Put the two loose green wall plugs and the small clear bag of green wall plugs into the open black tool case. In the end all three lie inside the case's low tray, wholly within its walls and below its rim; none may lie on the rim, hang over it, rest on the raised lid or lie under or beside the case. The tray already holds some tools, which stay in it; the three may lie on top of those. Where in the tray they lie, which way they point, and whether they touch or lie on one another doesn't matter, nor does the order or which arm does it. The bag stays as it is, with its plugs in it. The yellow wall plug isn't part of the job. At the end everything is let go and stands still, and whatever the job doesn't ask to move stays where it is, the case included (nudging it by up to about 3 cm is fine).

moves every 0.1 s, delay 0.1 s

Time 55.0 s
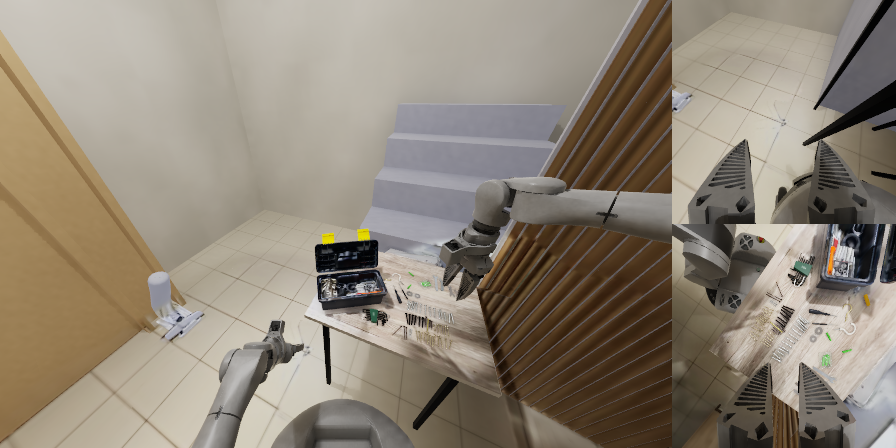C533 R595636353500600500474500597049e629542276 L450715351501587549600499501119e438611232 E500533

B521495509
B521495509
B521495508
B521495508
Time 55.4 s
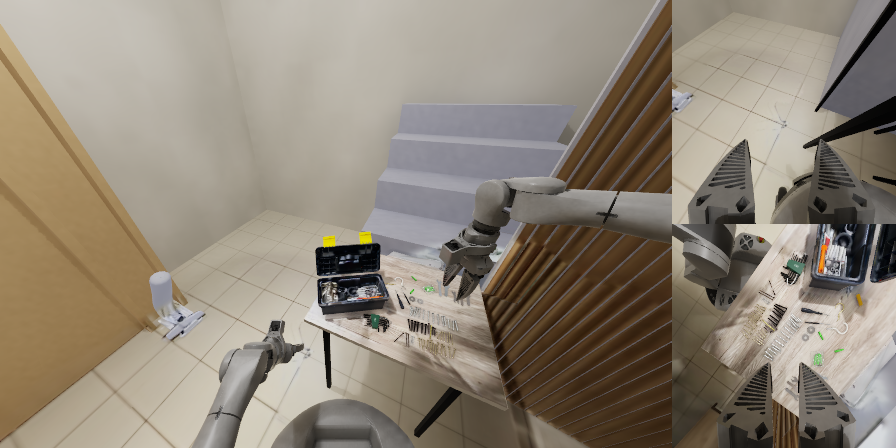C534 R597639352500600500473500596049e632545276 L452718348500587549600499502119e442615229 E500533

B521495508
B521495508
B521495508
B521495508
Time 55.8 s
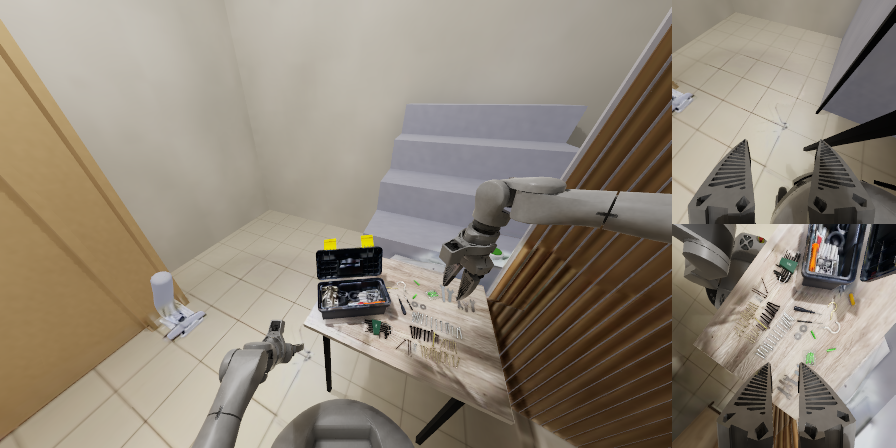C534 R594634352500600500474500596049e629540276 L449713350500587549600499501119e438609231 E500533

B521495508
B521495508
B521496508
B522496508
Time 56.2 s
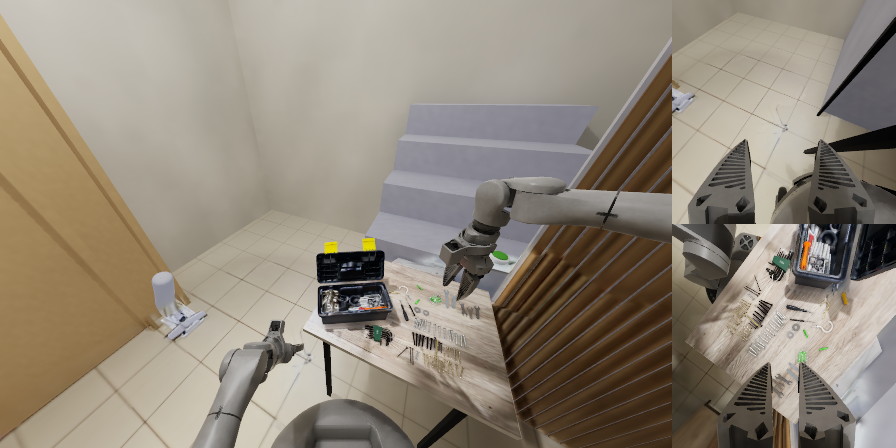C533 R591632357500600500474500597049e625538280 L446711355501587549600499501119e434607237 E500533

B522496509
B522495509
B522495509
B521495508
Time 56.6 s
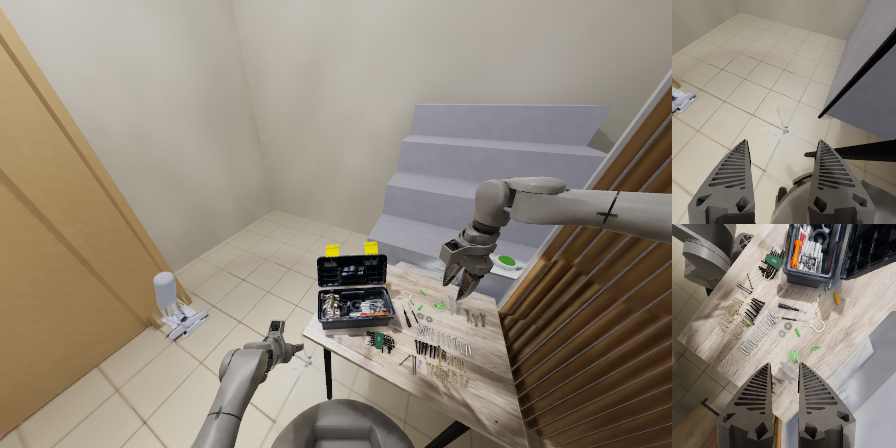C533 R598632352500600500473500596049e633538276 L453711349500587549600499502119e442607230 E500533

B521495508
B516497506
B512498503
B507499502
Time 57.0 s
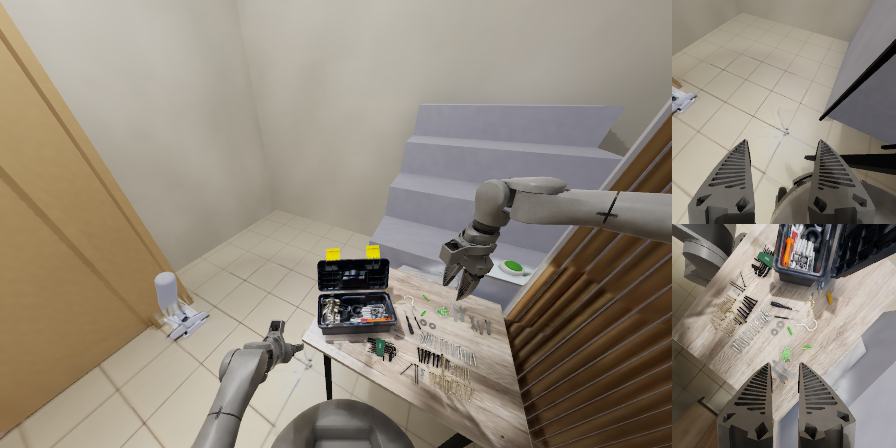C533 R597634352500600500474500597049e631540275 L452713350501587549600499501119e440609231 E500533

hold
hold
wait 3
R500511500
R501523500
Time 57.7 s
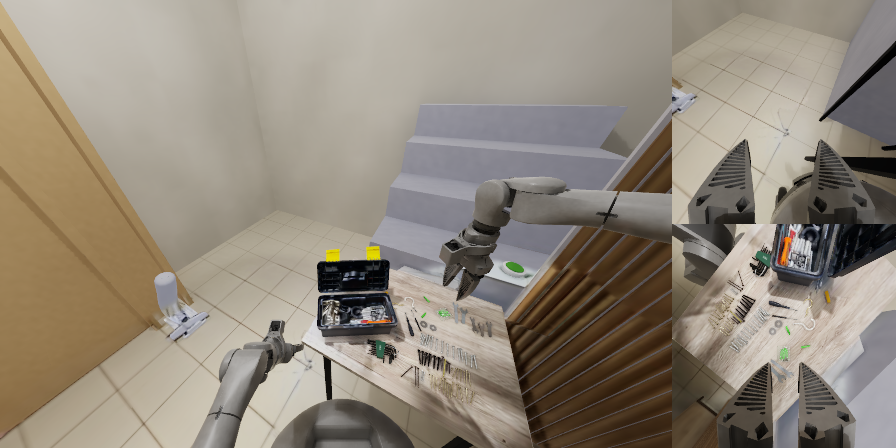C533 R595636354500600501473499596049e630542277 L450714350500587549600499502119e440610231 E500533

R502538497499501500500
R503545497
R502539496
R502531496e497501506
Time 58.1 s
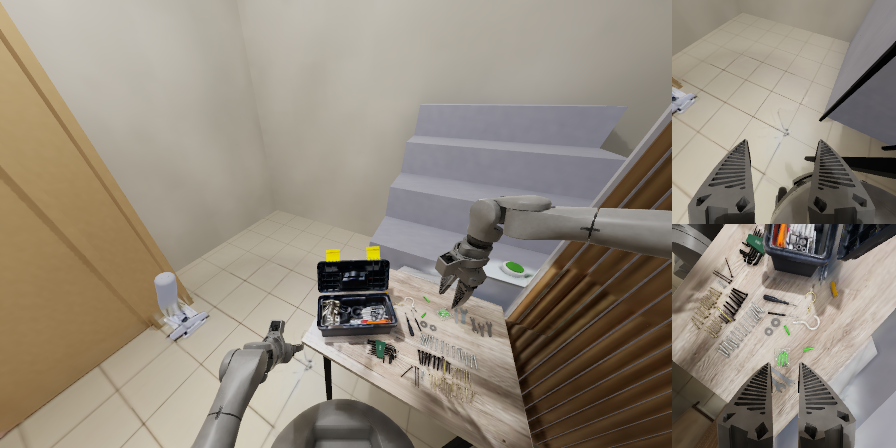C533 R596650354500600501474499597049e630544278 L450714350500587549600499502119e440610231 E500533

R501518497e498496506
R498501505
R498497505
hold
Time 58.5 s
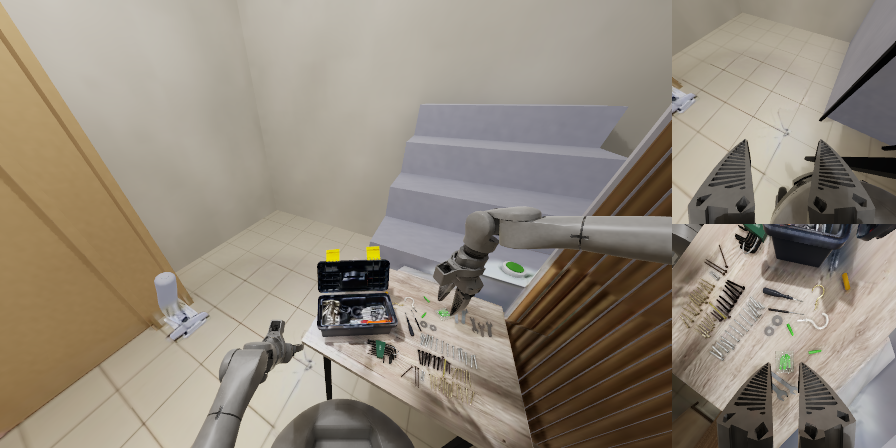C533 R596655353500600500474500596049e629544279 L450714350500587549600499502119e440610231 E500533

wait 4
R501509501499499501500
R504518501499497501500
R503522498
R501521496
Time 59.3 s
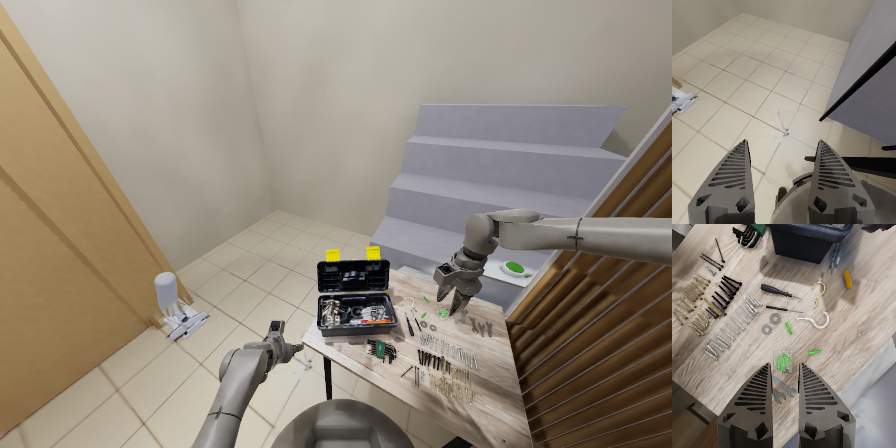C533 R597660354499600500472500596049e628545280 L450714350500587549600499502119e440610231 E500533

R500516497
R500512497
R500508498e499495504
R500505497e499494504
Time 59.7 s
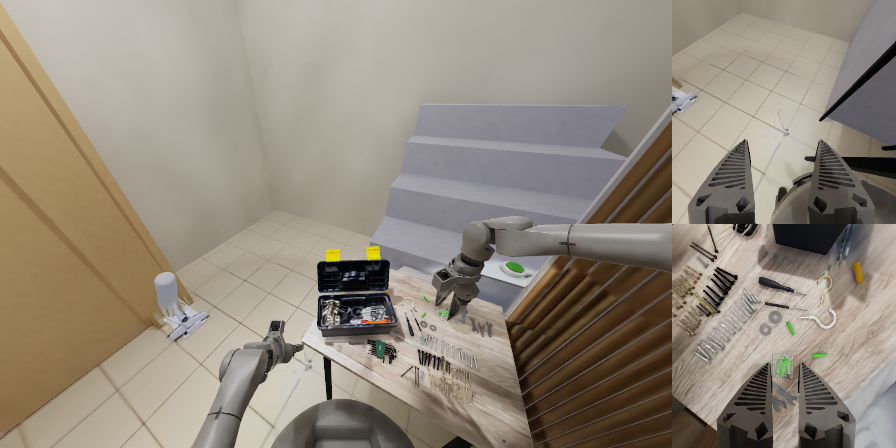C533 R597665353499600499472501596049e628546281 L450714350500587549600499502119e440610231 E500533

R499499502500500500495
R499499502500500500495
R500500501500500500492
R500500500500500500492
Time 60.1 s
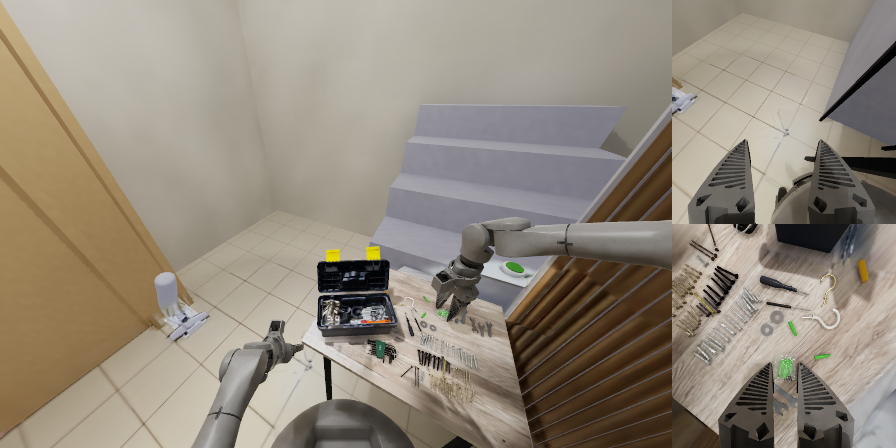C533 R597665353499600499472501596041e628545282 L450714350500587549600499502119e440610231 E500533

R500500500500500500492
R500501500500500500492
R500501500500500500492
R500501500500500500492
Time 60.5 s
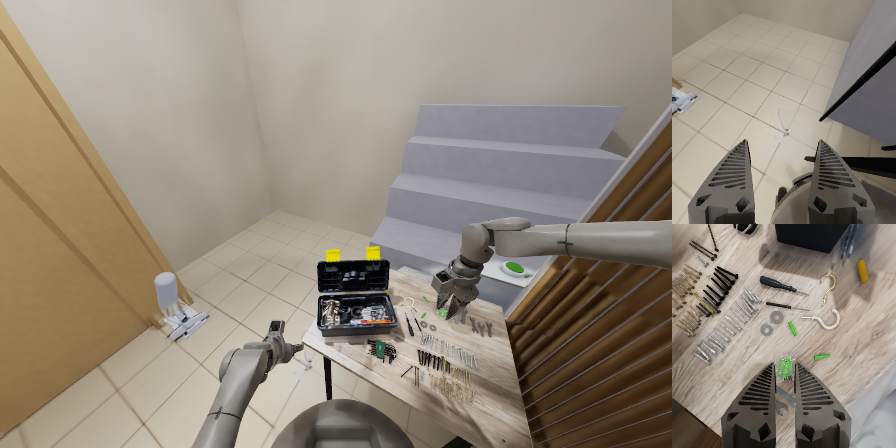C533 R597665353499600499472500596032e628545282 L450714350500587549600499502119e440610231 E500533

R500501500500500500492
R500501500500500500495
R500501500500500500495
R501501500500500500506
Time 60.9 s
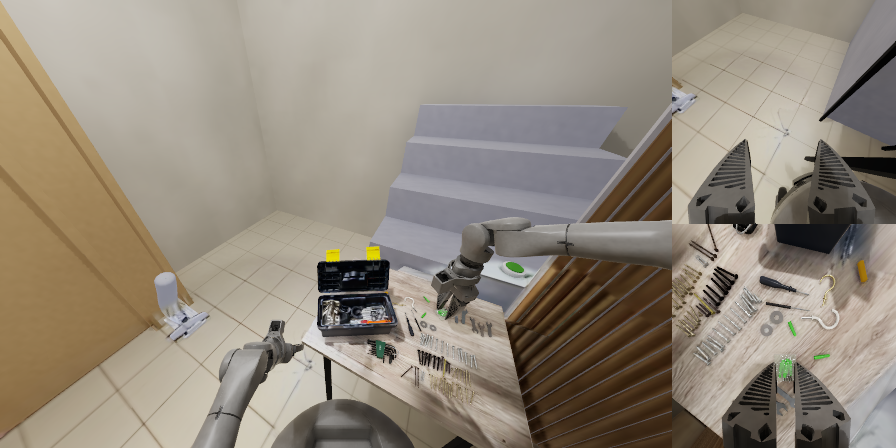C533 R597665353499600499472500596031e628545282 L450714350500587549600499502119e440610231 E500533

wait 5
R500495500
R500489500
R499477502
R499468504
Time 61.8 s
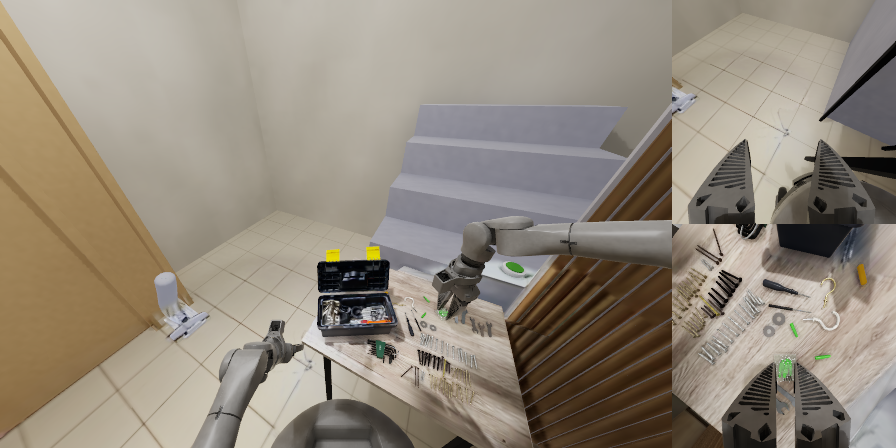C533 R597661352499600498471501596032e628543281 L450714350500587549600499502119e440610231 E500533

R495467505
R492472504
R494483504e500489503
R498492504e500491504
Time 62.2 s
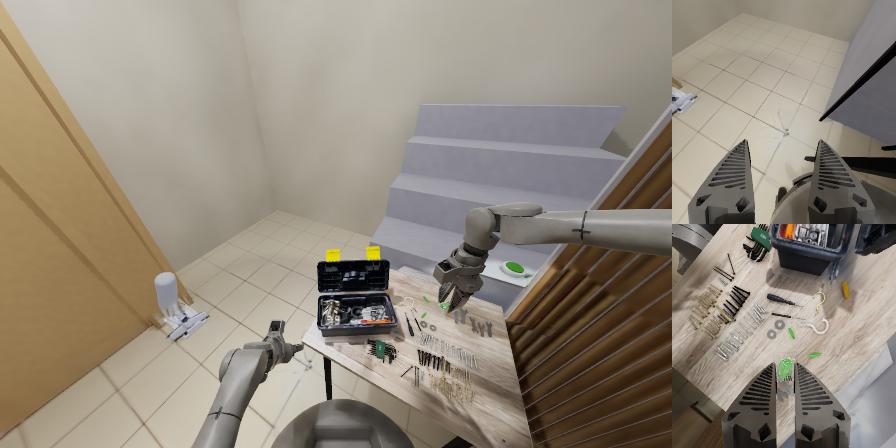C533 R595652352499600498471501596032e629541280 L450714350500587549600499502119e440610231 E500533

R498494506
R499496504
hold
hold
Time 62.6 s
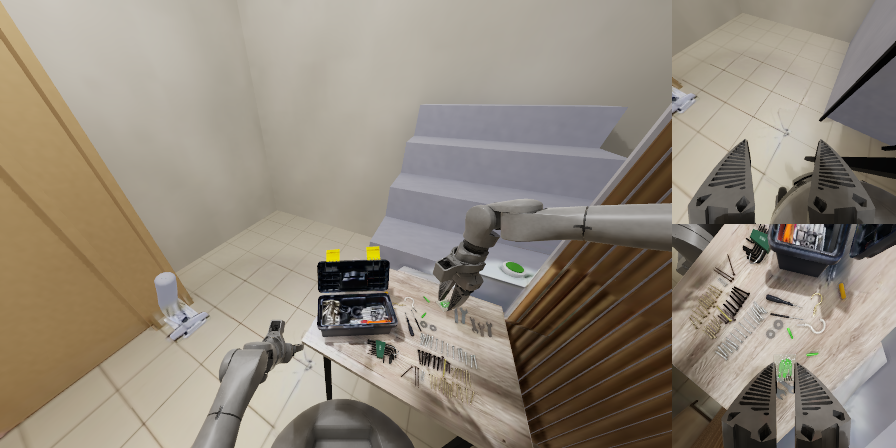C533 R594651353499600500471500596032e629539281 L450714350500587549600499502119e440610231 E500533

hold
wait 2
R488492499500495500500
R476485498500490500500
R463480498500486499500
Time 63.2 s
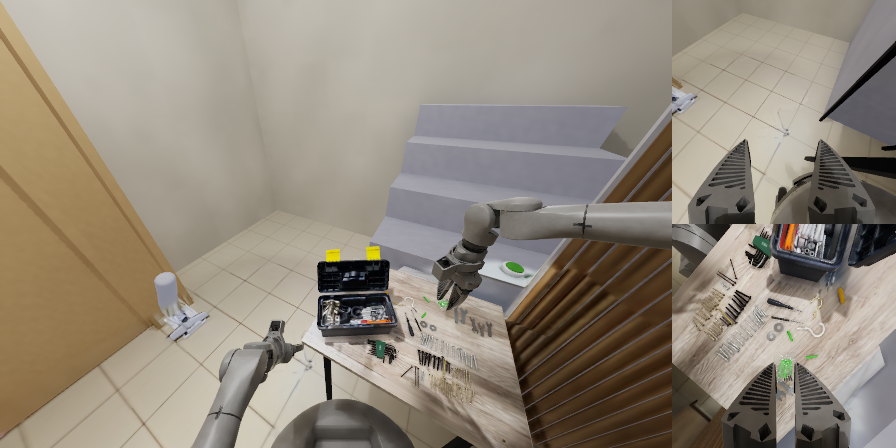C533 R590648352499600499466501594032e628538282 L450714350500587549600499502119e440610231 E500533

R455479499501484499500
R451484499502479499500
R452491499501474499500e487483526
R448496497500473500500e482482531
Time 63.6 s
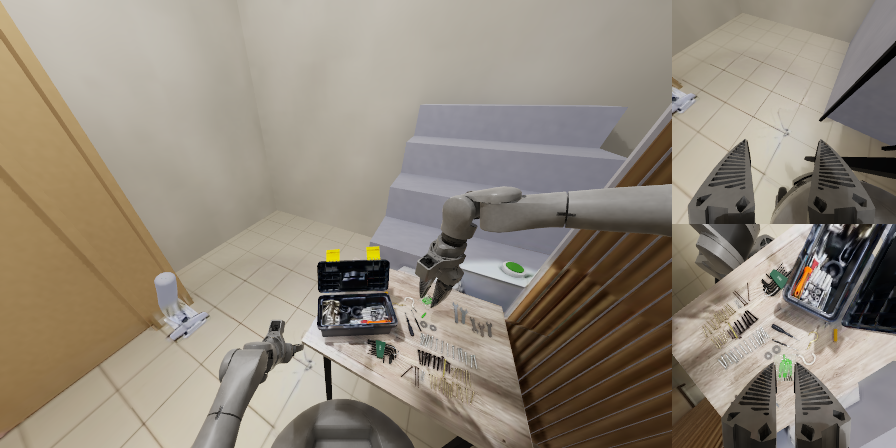C533 R572643350500600499442501582032e624534289 L450714350500587549600499502119e440610231 E500533

R443495499501475500500
R442498496501477500500
R441500494500477500500
R443503492500477500500
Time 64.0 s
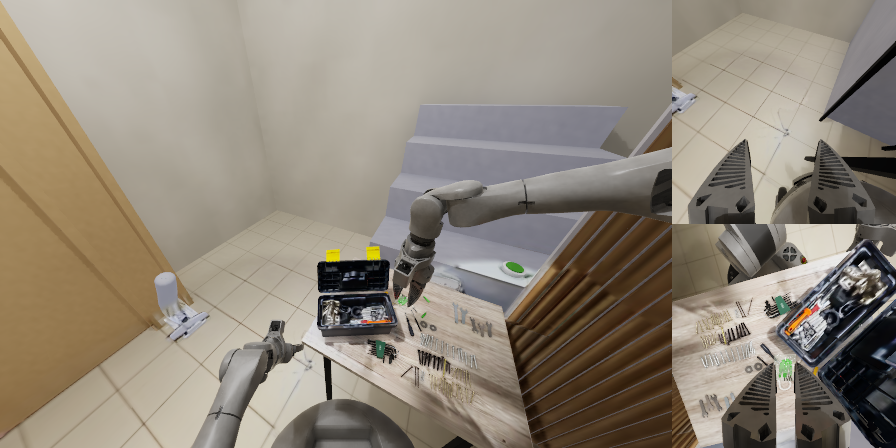C533 R550641349500600500419500559032e615529301 L450714350500587549600499502119e440610231 E500533

R444503493500477500500e464491532
R458512495500483500500e469494525
R472519497500489500500
R487526498500495500500
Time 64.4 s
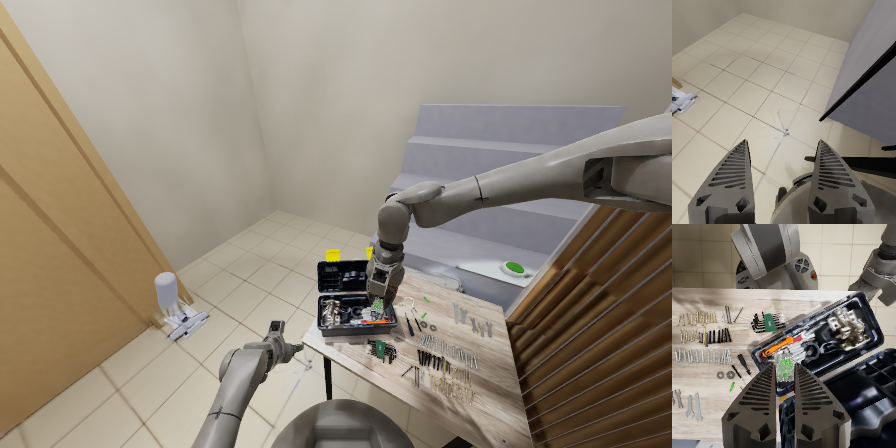C533 R533645347500600500408500540032e605528310 L450714350500587549600499502119e440610231 E500533

R496531498
R500526498
R500520499e494505504
R500511500e495499504
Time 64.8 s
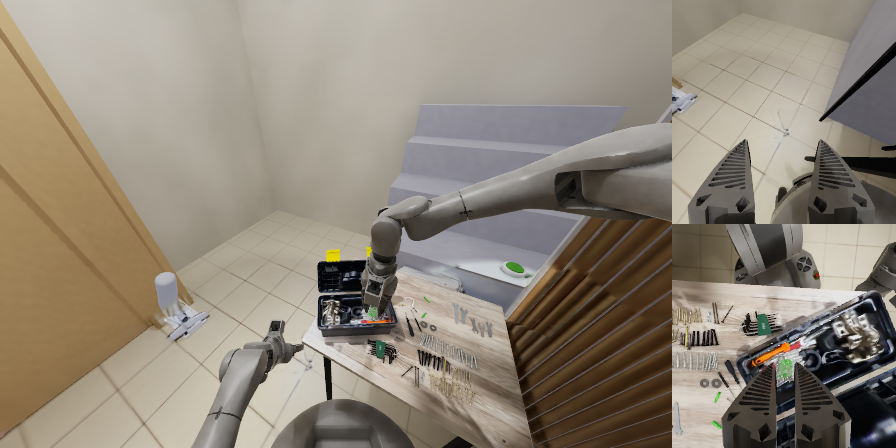C533 R532655346500600500408500538032e601532312 L450714350500587549600499502119e440610231 E500533

R499503501
R499499502500500500515
R500500501500500500515
R499500500500499500511
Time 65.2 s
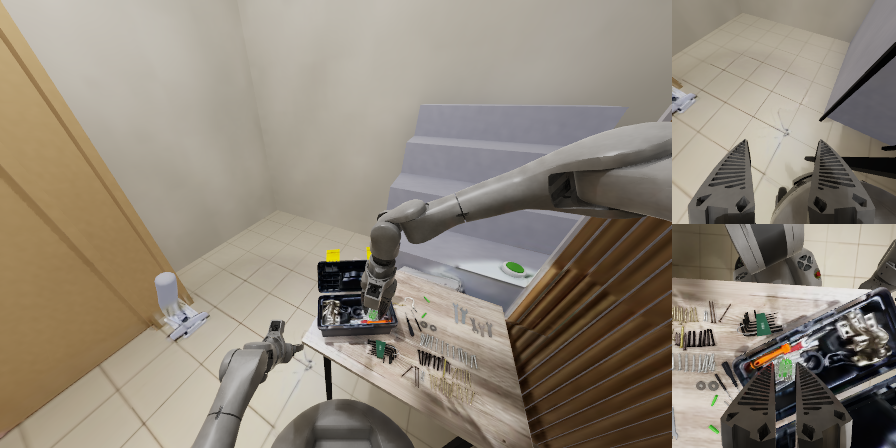C533 R532655347500600500408500538045e600531313 L450714350500587549600499502119e440610231 E500533

hold
hold
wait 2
R501489501
R501477501
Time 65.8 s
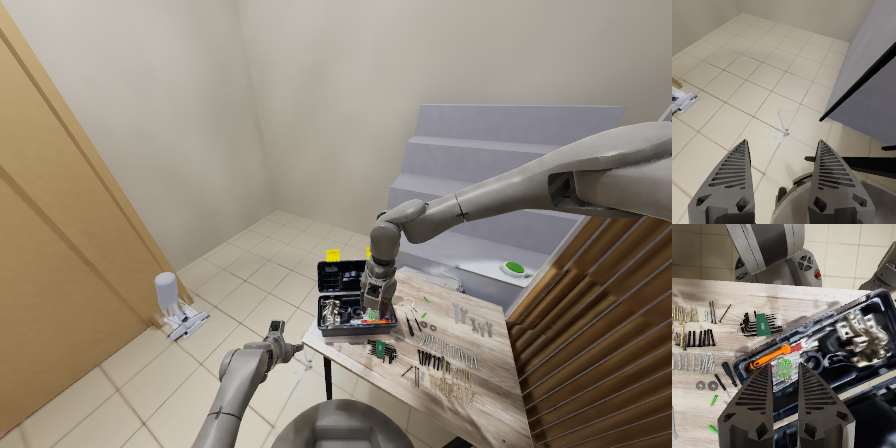C533 R532654346501600500407501537047e602530312 L450714350500587549600499502119e440610231 E500533

R513469503500505500500
R526467504500509500500
R543479507500515500495
R553491508500519501495
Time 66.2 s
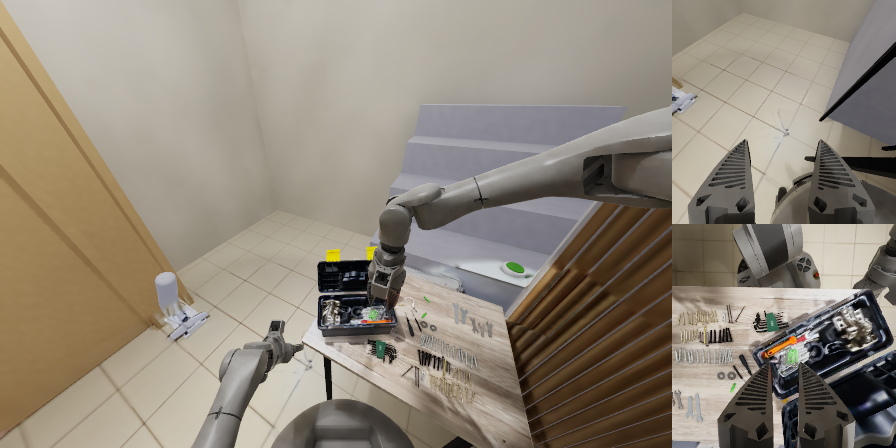C533 R545643348501600500413501549043e610525306 L450714350500587549600499502119e440610231 E500533

R558498508500521501492
R557499508500520500492e529497469
R554505507500521500492e523500473
R548508510501522501492
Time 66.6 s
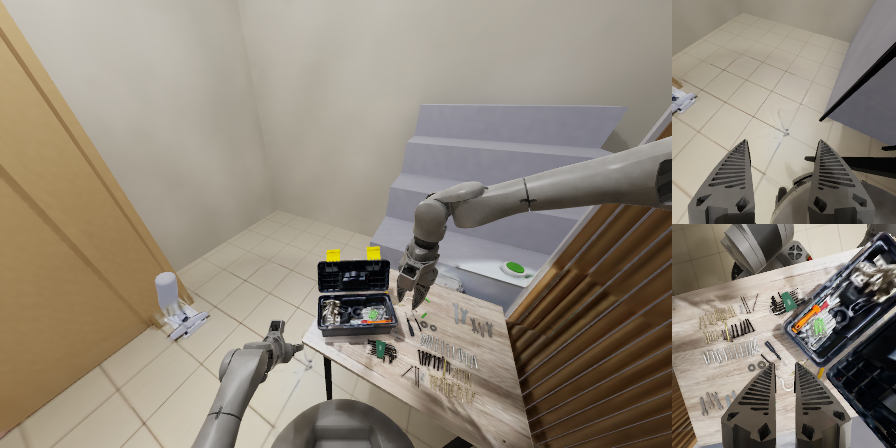C533 R567645350501600499430501571030e620526296 L450714350500587549600499502119e440610231 E500533

R541520507501514501492
R535529505500505500493
R524530501
R515528498
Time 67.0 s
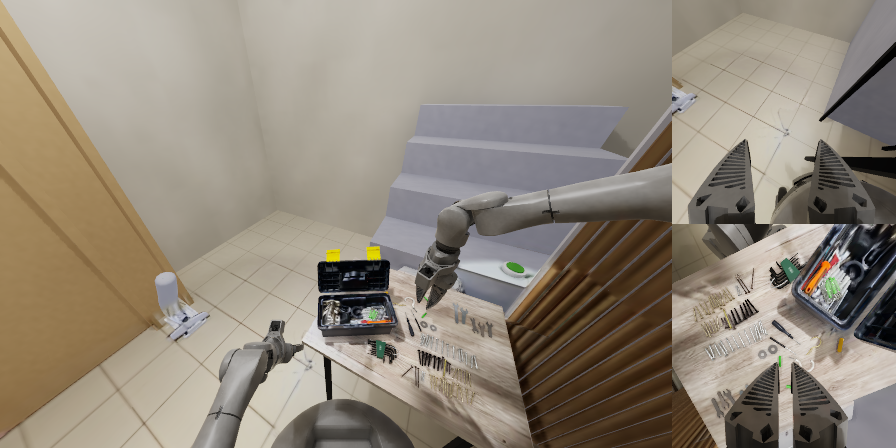C533 R578653353500600500436500577021e623529292 L450714350500587549600499502119e440610231 E500533

R507518498
R503510497
R501504499
R501503499
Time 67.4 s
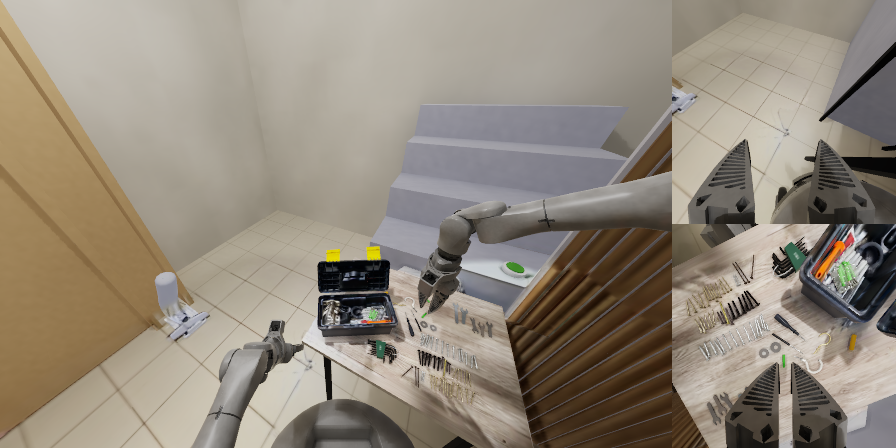C533 R579657352500600500436500577021e623531292 L450714350500587549600499502119e440610231 E500533

R501502499
R500502499
R500502499
hold
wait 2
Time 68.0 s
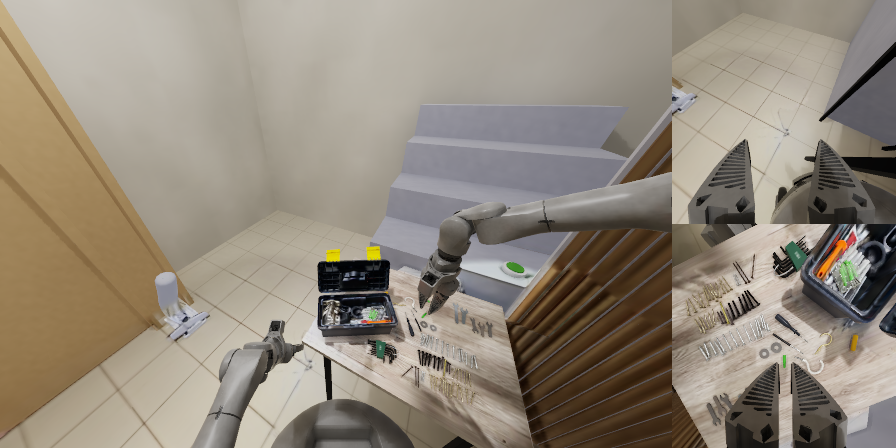C533 R579657352500600500436501577021e623531292 L450714350500587549600499502119e440610231 E500533

hold
R500508500
R500515500501500501500
R501516499
R502515498
R502512500
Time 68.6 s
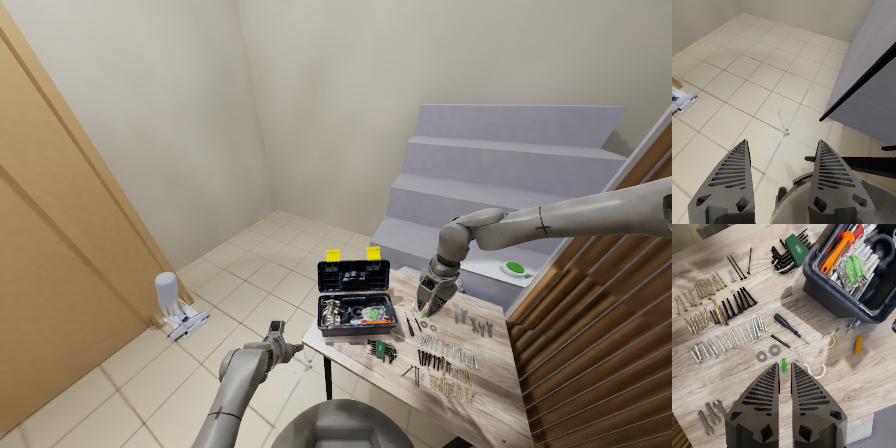C533 R579663352499600501435499576021e623533292 L450714350500587549600499502119e440610231 E500533

R502509500
R501505500
R500504501
R500502501
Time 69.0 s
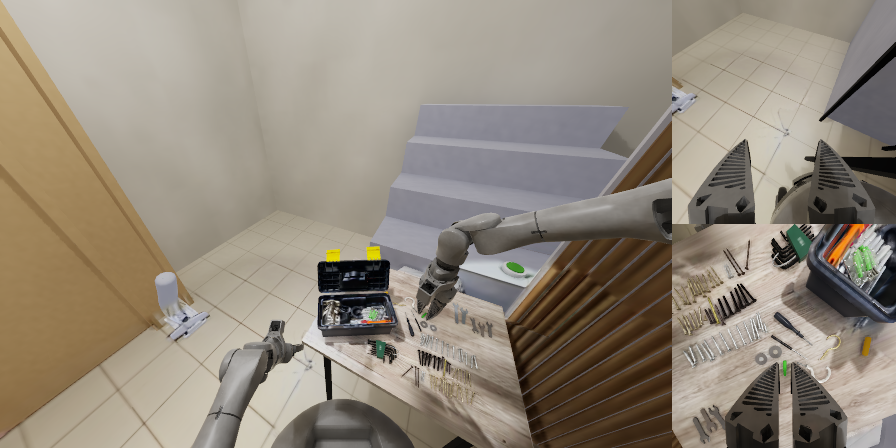C533 R579665352500600500435500576021e622534293 L450714350500587549600499502119e440610231 E500533

hold
hold
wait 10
R501501501500500500480
R501501501500500500480
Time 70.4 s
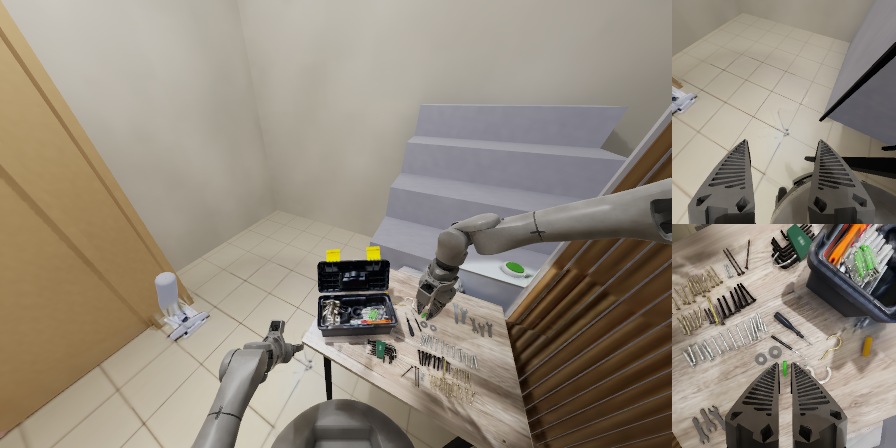C533 R579665352500600500435500576005e622534293 L450714350500587549600499502119e440610231 E500533

hold
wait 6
R500494500
R500488500
R498477501
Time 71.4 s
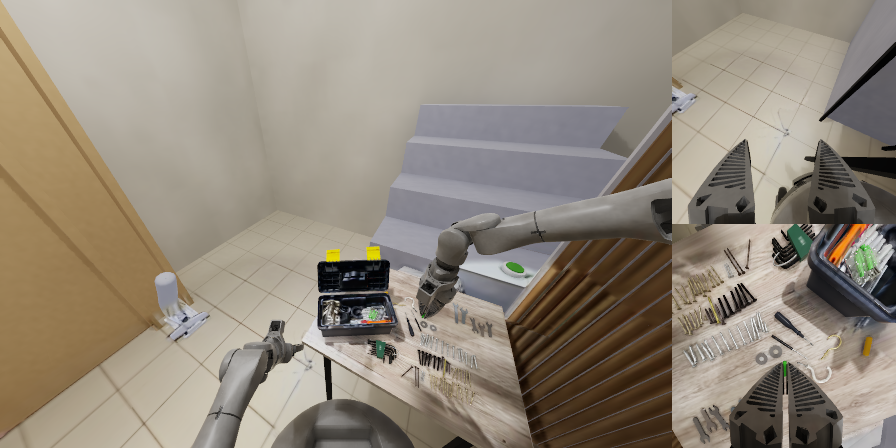C533 R580664352500600500435500576005e623533292 L450714350500587549600499502119e440610231 E500533

R497469501
R493469501
R489472501
R492483501
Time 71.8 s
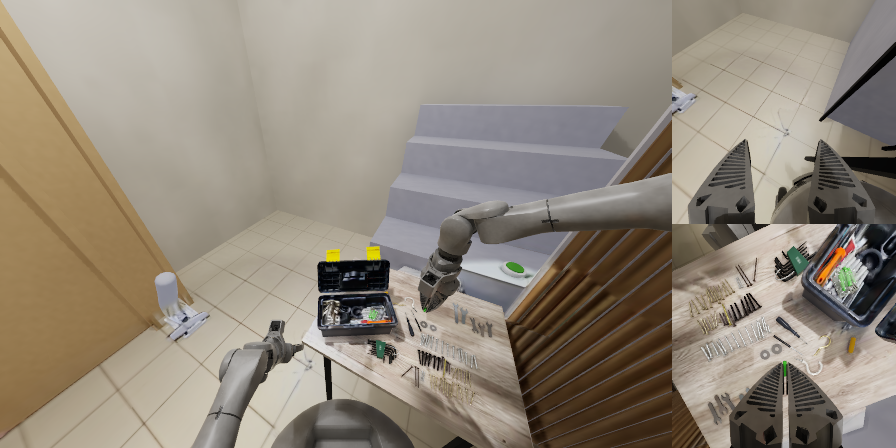C533 R577653351500600500435500576005e624530291 L450714350500587549600499502119e440610231 E500533

R496492502
R499497501
R499497500
R498497500
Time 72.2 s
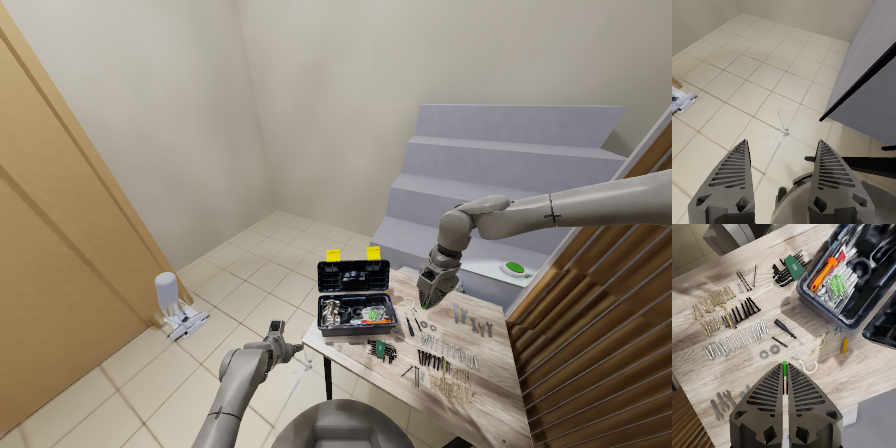C533 R577652352500600500435500576005e624529291 L450714350500587549600499502119e440610231 E500533

R498499500
R499499500
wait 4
R487491499500496500496
R474482499500491500496
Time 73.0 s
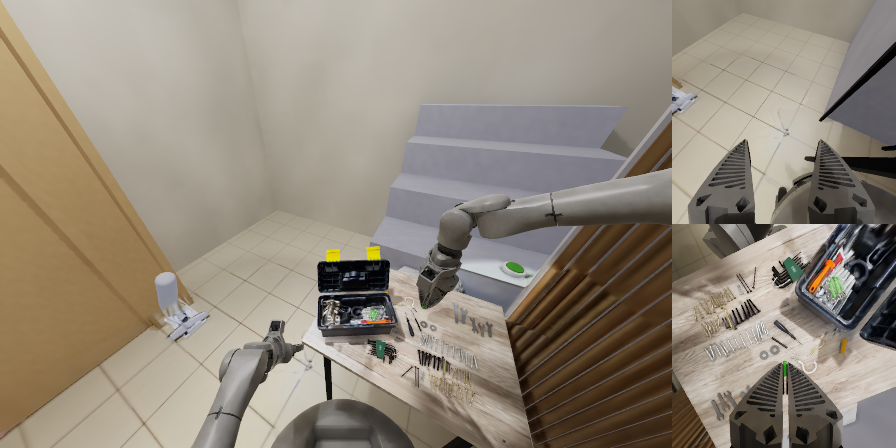C533 R574649351500600500433500574005e622527293 L450714350500587549600499502119e440610231 E500533

R458478498500487500496
R448479496500485500496
R442487495500481499496
R441495494500479499496
